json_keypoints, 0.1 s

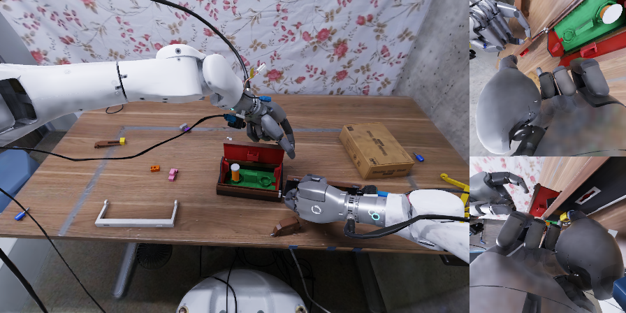R 409 -148 88, 86 4 -51, -3 -99 -12, 16, tips -37 -148 233, -38 -175 234, -13 -138 139, 5 -143 129, 24 -149 124. L 464 -109 182, -55 -39 -74, 83 -17 -53, 51, tips -61 138 227, -61 198 227, -25 148 130, -6 153 123, 13 163 111. Camera 39 18 617, 69 2 -73, 1 -100 -1
{"right": {"points": [305.8, -152.8, 149.3, 409.4, -130.1, 90.3, 408.4, -166.0, 85.8], "thumb": [-37.1, -148.4, 232.9], "index": [-37.9, -175.2, 234.2], "middle": [-12.8, -138.5, 139.2], "ring": [4.9, -143.5, 129.3], "little": [24.0, -148.9, 124.0]}, "left": {"points": [529.5, -62.8, 271.1, 493.2, -115.3, 163.5, 434.1, -103.0, 200.8], "thumb": [-61.0, 137.7, 226.9], "index": [-60.5, 198.2, 226.8], "middle": [-24.8, 147.6, 130.0], "ring": [-5.9, 152.6, 122.5], "little": [12.6, 163.0, 111.1]}}

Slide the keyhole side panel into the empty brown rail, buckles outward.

{"right": {"points": [311.7, -149.2, 152.4, 414.2, -134.0, 91.0, 413.7, -153.8, 88.6]}, "left": {"points": [529.6, -62.8, 271.3, 494.3, -115.5, 163.0, 433.1, -102.8, 201.7], "thumb": [-60.8, 138.1, 226.9], "index": [-60.3, 197.6, 226.8]}}
